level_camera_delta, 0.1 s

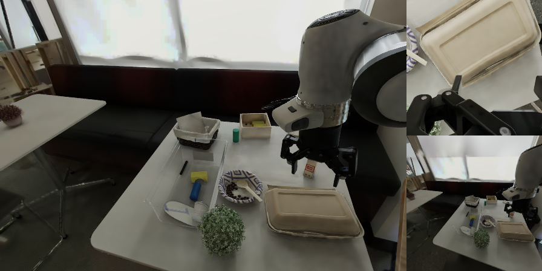R 235 389 363, 12 99 -2, 78 -11 -62, 87. Camera 589, -4 56 83, 100 8 0

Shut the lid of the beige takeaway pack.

done
